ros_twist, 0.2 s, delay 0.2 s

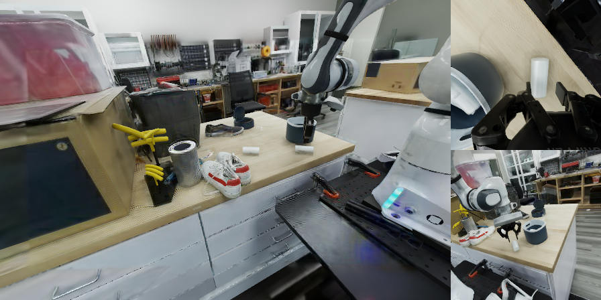R 372 -30 70, 0 0 -100, -70 71 0, 45. Camera -99 557 407, 82 -32 -47, -41 -91 -9

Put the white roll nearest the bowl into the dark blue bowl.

twist: {linear: {x: -0.005, y: 0.004, z: -0.047}, angular: {x: -0.09, y: -0.10, z: 0.01}}
gripper: {position: 0.062}
